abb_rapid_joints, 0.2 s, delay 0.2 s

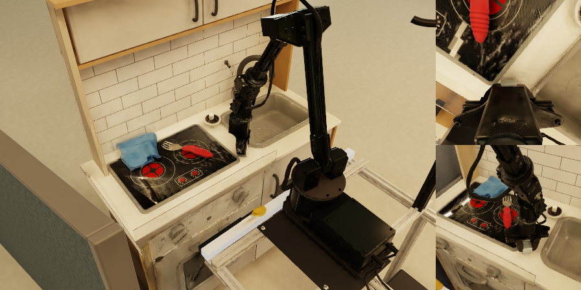R joints -8 22 39 3 29 -50, 258 -40 20, 2 0 -100, 63 -78 1, 24. Camera -286 446 660, 60 -45 -66, -60 -80 0
MoveAbsJ [-8.2,22.2,38.8,3.3,28.6,-49.7], vmax, fine, tool0;
g_MoveTo 24.1;

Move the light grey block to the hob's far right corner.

MoveAbsJ [-7.5,17.8,37.4,2.8,34.4,-48.6], vmax, fine, tool0;
g_MoveTo 13.7;
